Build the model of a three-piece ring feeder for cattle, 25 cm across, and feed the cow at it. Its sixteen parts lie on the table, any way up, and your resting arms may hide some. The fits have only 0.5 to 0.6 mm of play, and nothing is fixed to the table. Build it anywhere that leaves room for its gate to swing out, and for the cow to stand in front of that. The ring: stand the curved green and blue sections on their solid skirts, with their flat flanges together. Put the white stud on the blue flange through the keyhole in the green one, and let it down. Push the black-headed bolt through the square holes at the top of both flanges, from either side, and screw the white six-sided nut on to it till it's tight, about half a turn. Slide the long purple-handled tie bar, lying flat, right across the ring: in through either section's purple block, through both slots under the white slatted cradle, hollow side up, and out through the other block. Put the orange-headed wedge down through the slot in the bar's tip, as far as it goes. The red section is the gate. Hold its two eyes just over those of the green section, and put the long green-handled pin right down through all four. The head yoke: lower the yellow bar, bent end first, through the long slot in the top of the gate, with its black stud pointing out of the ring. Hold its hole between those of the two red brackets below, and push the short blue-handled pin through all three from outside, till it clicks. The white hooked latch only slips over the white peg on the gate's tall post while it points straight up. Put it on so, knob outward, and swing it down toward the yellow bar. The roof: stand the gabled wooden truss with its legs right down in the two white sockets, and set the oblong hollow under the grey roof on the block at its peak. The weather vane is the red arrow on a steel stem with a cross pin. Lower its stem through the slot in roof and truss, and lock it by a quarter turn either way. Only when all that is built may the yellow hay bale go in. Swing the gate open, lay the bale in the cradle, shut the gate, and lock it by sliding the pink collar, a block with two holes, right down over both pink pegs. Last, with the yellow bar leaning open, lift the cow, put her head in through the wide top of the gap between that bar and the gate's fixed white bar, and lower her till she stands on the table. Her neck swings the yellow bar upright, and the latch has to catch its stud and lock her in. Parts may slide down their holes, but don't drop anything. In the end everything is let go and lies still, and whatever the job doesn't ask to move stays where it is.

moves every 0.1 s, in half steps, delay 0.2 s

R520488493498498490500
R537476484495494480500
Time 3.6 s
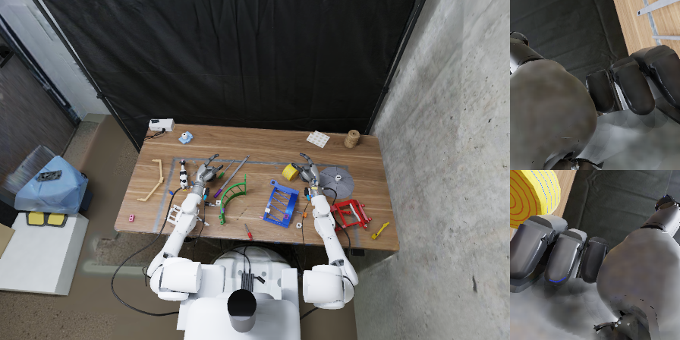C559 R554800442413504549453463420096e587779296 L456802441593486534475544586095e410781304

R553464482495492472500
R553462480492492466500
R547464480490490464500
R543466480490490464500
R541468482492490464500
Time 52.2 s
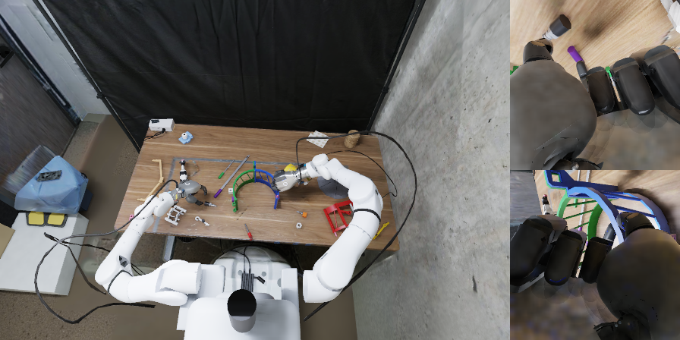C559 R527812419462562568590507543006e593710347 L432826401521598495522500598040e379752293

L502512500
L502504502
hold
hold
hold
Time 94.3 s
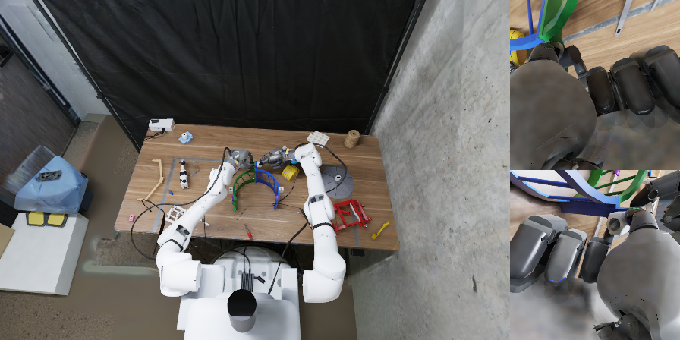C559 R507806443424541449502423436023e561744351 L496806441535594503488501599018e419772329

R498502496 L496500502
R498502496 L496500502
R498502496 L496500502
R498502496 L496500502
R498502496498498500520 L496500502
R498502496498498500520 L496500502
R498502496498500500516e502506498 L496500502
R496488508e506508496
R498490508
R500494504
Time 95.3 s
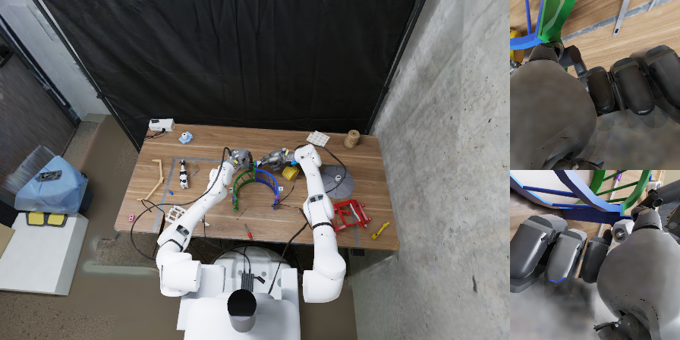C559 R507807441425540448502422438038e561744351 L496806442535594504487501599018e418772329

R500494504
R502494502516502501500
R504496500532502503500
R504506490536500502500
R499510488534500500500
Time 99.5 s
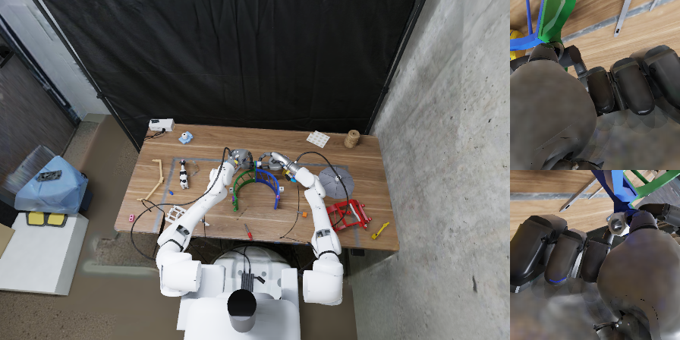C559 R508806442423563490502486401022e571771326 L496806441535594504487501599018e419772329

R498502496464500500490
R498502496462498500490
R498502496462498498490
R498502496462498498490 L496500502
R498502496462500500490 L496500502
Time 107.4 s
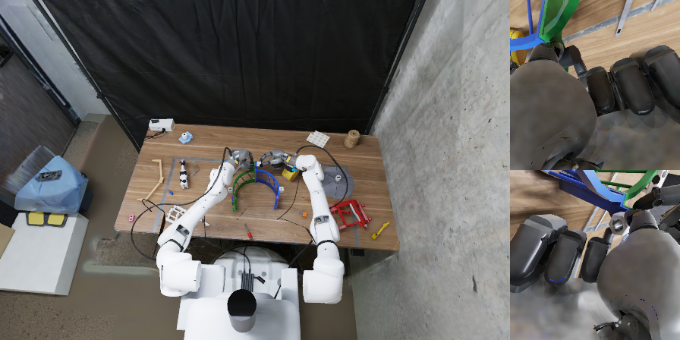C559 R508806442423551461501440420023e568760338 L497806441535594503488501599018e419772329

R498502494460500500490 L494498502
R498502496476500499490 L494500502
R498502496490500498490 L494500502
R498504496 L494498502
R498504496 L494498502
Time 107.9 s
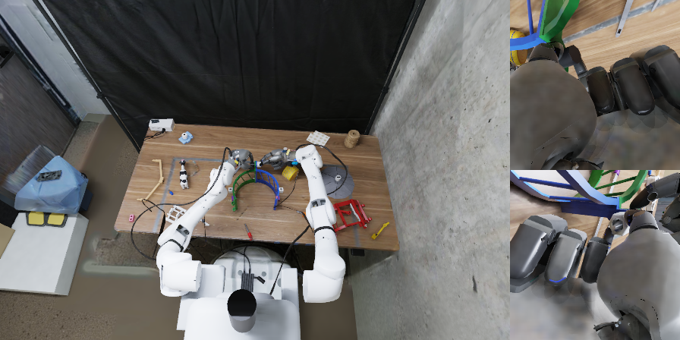C559 R508806442424541450501423436023e564748348 L497806441535594503488501599018e419772329

R498502494 L494500502
R498502494 L496500502
R498504496 L496498502
R498504496 L496498502
R498502496 L496500502
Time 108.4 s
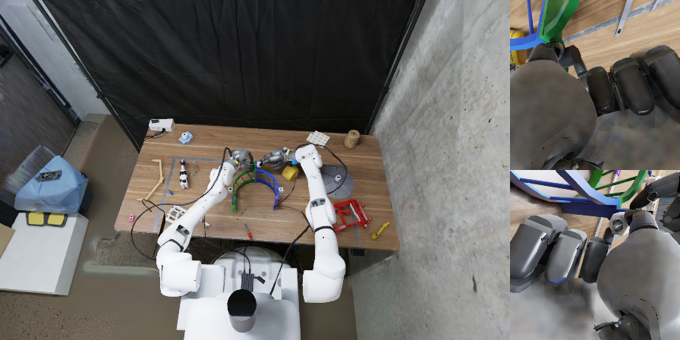C559 R508806442424541450501423436023e563748348 L497806441535594503488501599018e419772329

R498502496 L496500502
R498504496 L496498502
R500504496 L496498502
R500502496 L496500502
R500502496 L496500502
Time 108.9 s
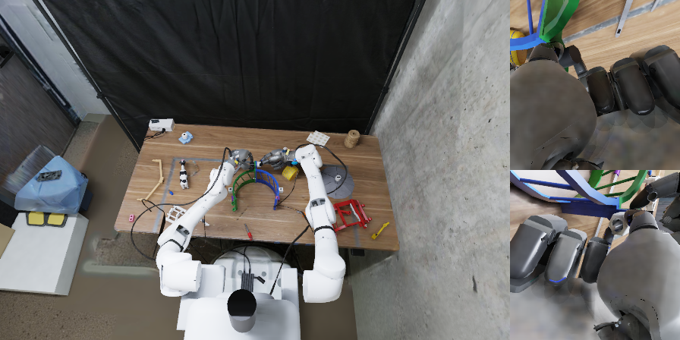C559 R508806442424541450501423436023e563748348 L496806441535594503488501599018e419772329

R500502496498498500521 L496498502
R500504496498498500521 L496498502
R500504496498500500516 L496500504
R500496506 L508500496
R500494506 L512500493
R502498504 L512500493
L510500496
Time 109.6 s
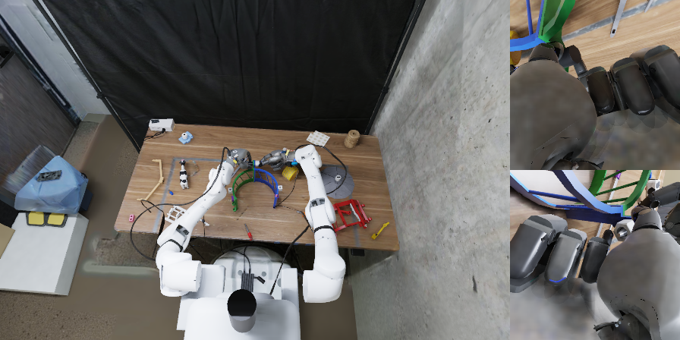C559 R508807441424540449501422437037e564749348 L494806442535594504486500599018e418772329

R498498502516502501500 L510500496
R496498502530502501500 L506500496
R498506492536500500500
R498508490536498500500
R500506492536498500500
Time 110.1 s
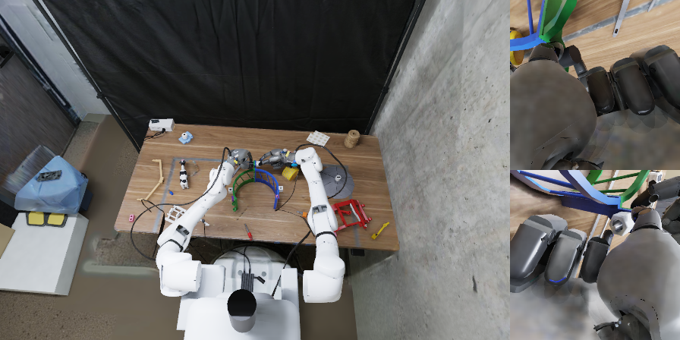C559 R508806442424549457500434424037e567757341 L496806442535594504487501599018e418772329

R500506494534500500500
R500508494534500500500
R500506492536500500500
R500506492536500500500
R500508494534500500500
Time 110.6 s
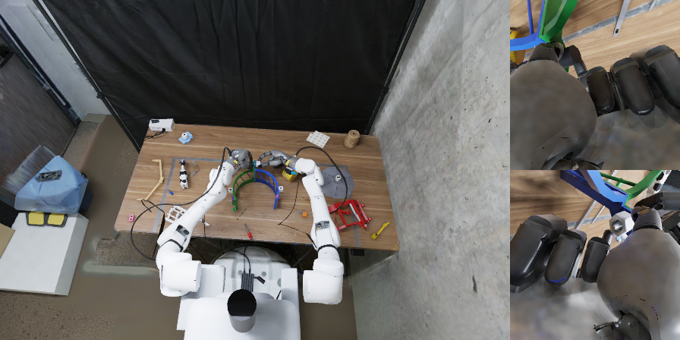C559 R507805442424560475501463407037e570768330 L496806442535594504487501599018e418772329

R500508494534498500500
R502510494534498500500
R502512496534500500500
R500512494532500499500
R498512494532500499500
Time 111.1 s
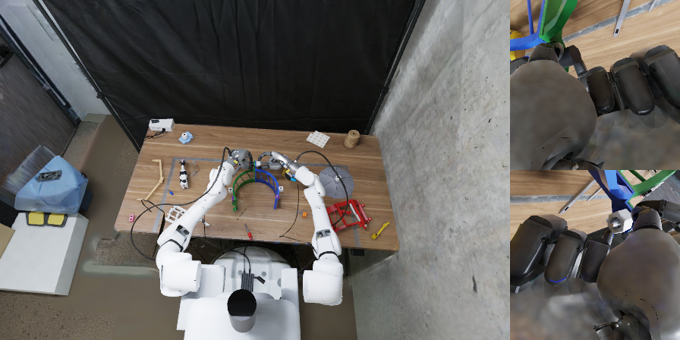C559 R508805442423564496501495400037e571772325 L496806442535594504487501599018e418772329

R498510496534500500500
R498510496518498499461
R498506498504498500461
R498504498500498500481 L496500504
R496504498500500500481 L498500504
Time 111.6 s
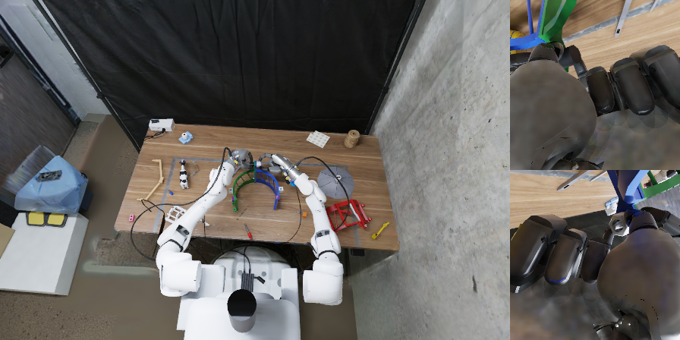C559 R508806442423564510501516401022e571772326 L496806441535594503488501599018e418772329

R496504498500500498481
R498502498
R498502496
R498504496
R498504496
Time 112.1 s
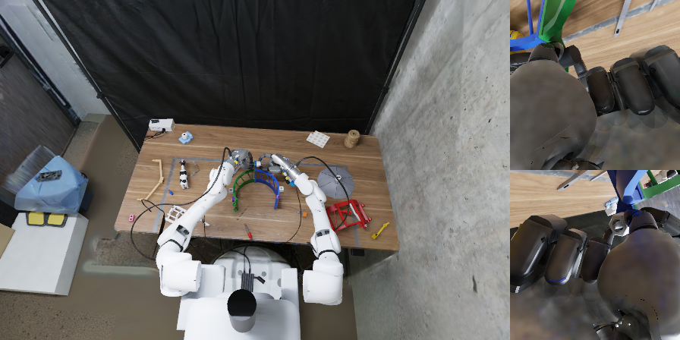C559 R508806442424564510501517401022e570771326 L496806441535594503488501599018e419772329

R498502496
R498502496
R498502498
R498502498
R498502498
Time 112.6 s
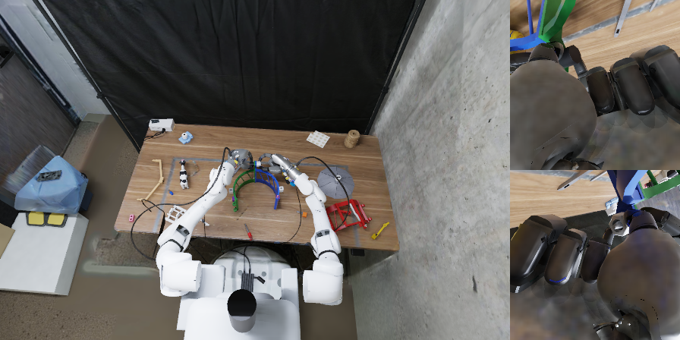C559 R508806442424564510501517401022e571772325 L496806442535594503488501599018e419772329

R498502498
R498502498
R498502498
R498502498
R498502498484498501490
R498502496472500499490
R498502496468500499490
R498502496466500500490
R498502496466498500490
R498502496466498500490
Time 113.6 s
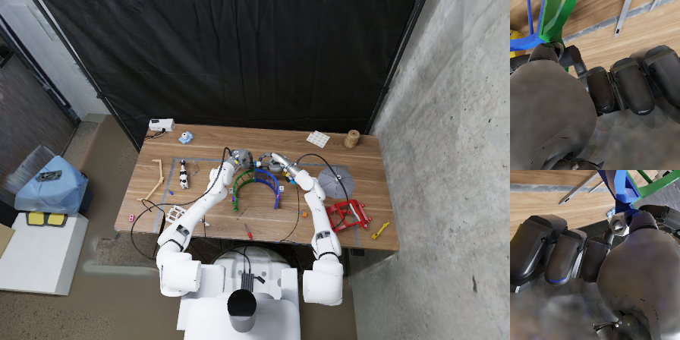C559 R508806442423564496501495400022e571772324 L496806442535594503487501599018e419772329

R498502496466500500490
R498502494466500498490
R498502494478498499490
R498502496492498500490
R498504496
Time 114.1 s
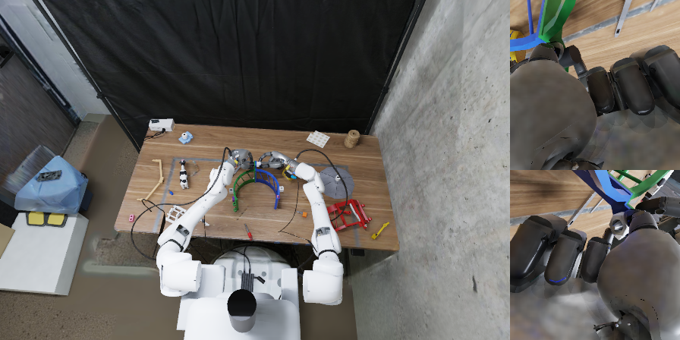C559 R508806442423561480500469405022e571771327 L496806441535594503488501599018e419772329

R498504496
R498504496
R498504496
R498504496
R498504496
R498504496
R498504496
R498504496
R498504496
R498504496
R496504498484494499490
R494504500470490499490
R496502500464492500490
R496502498464498498490
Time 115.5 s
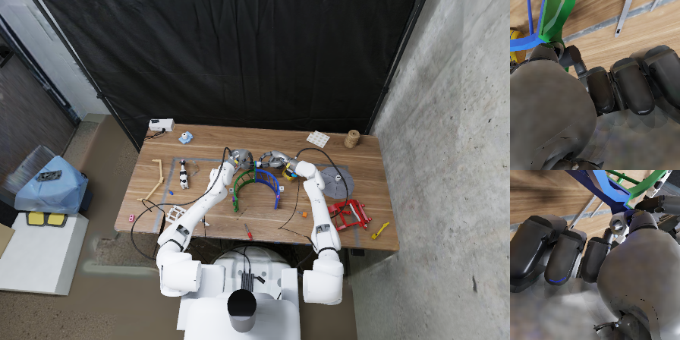C559 R508806442424559472504460408022e570768330 L496806441535594503487501599018e419772329

R496502498478500497490
R498504498492500498490
R498504498
R498504498
R498504498
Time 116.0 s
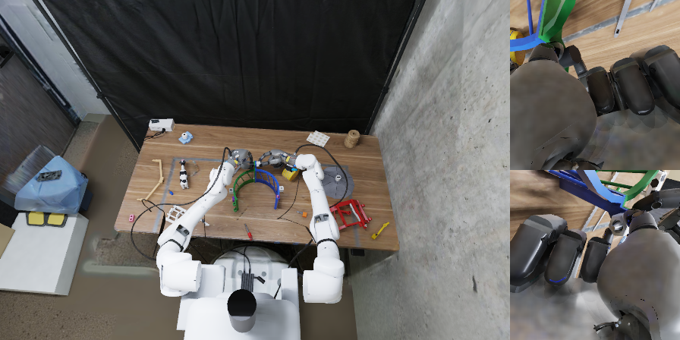C559 R507806442425554462504447416021e568761338 L496806442535594504487501599018e419772329

R498504498
R500504498
R500504498
R500504498
R500504498
R500504498
R500504498
R500504498
R498504498488498499490
R496504498476498499490
R496502498470500497490
R498502500470500497490
R498502500482500499490
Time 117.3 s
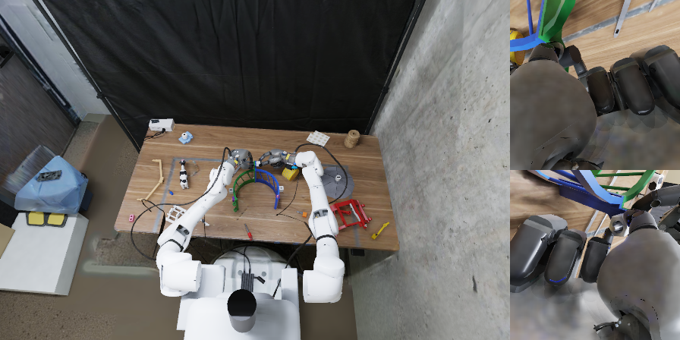C559 R507806442425549455504436424021e567757342 L496806442535594504487501599018e419772329

R498502500494500500490
hold
hold
hold
R498502500490500498490
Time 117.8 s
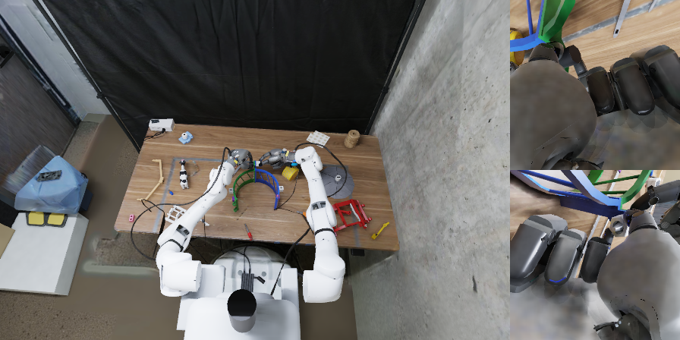C559 R507806442425545451504430429021e563748348 L496806442535594504487501599018e419772329

R496502500480498499490
R496500496476502497490
R498500496484504497490
R498500496e490480508 L504500498
R498502496
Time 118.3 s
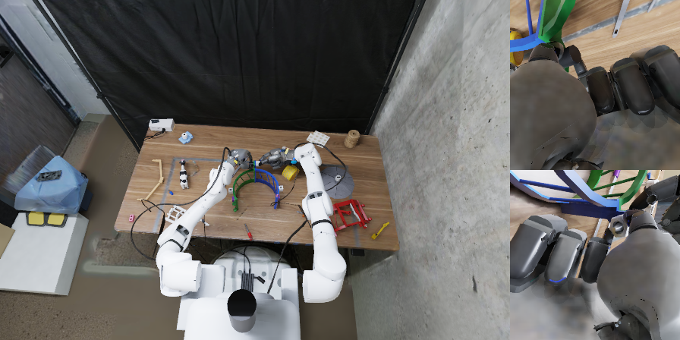C559 R507806442425540447502422438021e559739353 L495806442535594504487501599018e419772329

hold
hold
R498502498
hold
hold
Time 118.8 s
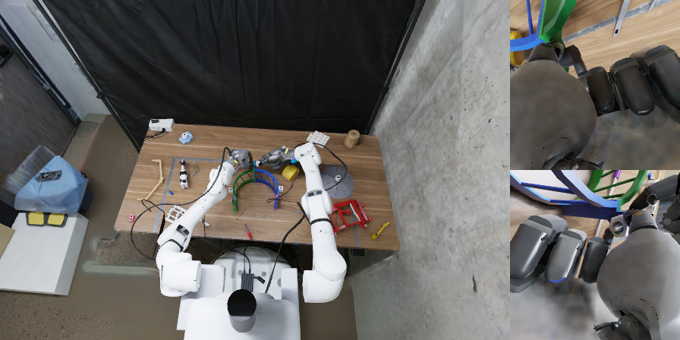C559 R507806442425540447502421438021e558737354 L496806442535594504487501599018e419772329

hold
R498502498
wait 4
R498502498500498500523
R498502498500498500523
R498502498500500500517
R500494508
R500490508
R500492506
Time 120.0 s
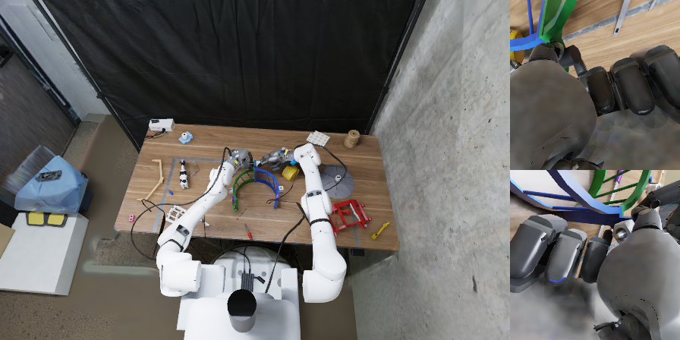C559 R507807441426540446502421439037e558738353 L496806442535594504487501599018e419772329

R500494504
R496496504516500501500
R494500502530498505500
R496508492538498504500e539624424
R500514490538500502500
